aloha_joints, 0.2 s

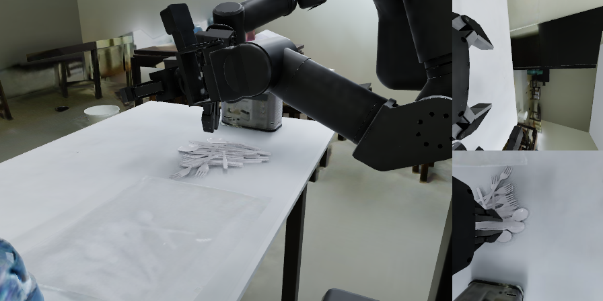R joints -70 -21 94 -82 -146 28 -70, 417 -15 67, 5 1 -100, 8 -100 0, 19. L joints 19 10 2 -135 9 38 -5, 454 213 201, 94 -17 -30, -17 -99 1, 107. Camera -50 860 392, 40 -84 -37, -90 -44 0
[0.327, 0.170, 0.038, -2.356, 0.151, 0.670, -0.082, 1.00, -1.220, -0.375, 1.649, -1.424, -2.553, 0.491, -1.216, 0.18]

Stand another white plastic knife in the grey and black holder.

[0.327, 0.170, 0.038, -2.356, 0.151, 0.670, -0.082, 1.00, -1.250, -0.283, 1.662, -1.220, -2.561, 0.599, -1.154, 0.18]
